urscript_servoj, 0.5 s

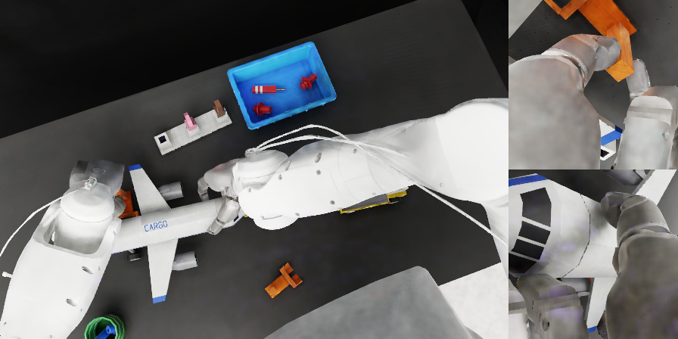R joints 106 -3 -48 85 -18 -12 -23, 377 97 91, -43 40 -81, -86 10 50, 54, tips -49 -67 199, -46 -134 198, -19 -80 96, 0 -82 92, 20 -87 81. L joints 68 -50 4 79 -119 25 -8, 490 262 47, -10 15 -98, 99 -8 -12, 11, tips -38 91 191, -38 109 193, -17 78 100, 1 80 93, 21 83 84. Camera 256 60 998, 19 -7 -98, -35 -94 0
servoj([1.8469, -0.0569, -0.8338, 1.4885, -0.3118, -0.2009, -0.4044]) # right
rq_move(109) # right
set_thumb([-0.049, -0.067, 0.199]) # right
set_index([-0.046, -0.134, 0.198]) # right
set_middle([-0.019, -0.080, 0.096]) # right
set_ring([0.000, -0.082, 0.092]) # right
set_little([0.020, -0.087, 0.081]) # right
servoj([1.1834, -0.8749, 0.0624, 1.3786, -2.0689, 0.4368, -0.1436]) # left
rq_move(227) # left
set_thumb([-0.038, 0.091, 0.191]) # left
set_index([-0.038, 0.109, 0.193]) # left
set_middle([-0.017, 0.078, 0.100]) # left
set_ring([0.001, 0.080, 0.093]) # left
set_little([0.021, 0.083, 0.084]) # left

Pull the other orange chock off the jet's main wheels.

servoj([1.8469, -0.0569, -0.8342, 1.4876, -0.3118, -0.2036, -0.4050]) # right
rq_move(126) # right
set_little([0.020, -0.088, 0.081]) # right
servoj([1.1931, -0.8507, 0.0614, 1.3419, -2.0718, 0.4373, -0.1280]) # left
rq_move(243) # left
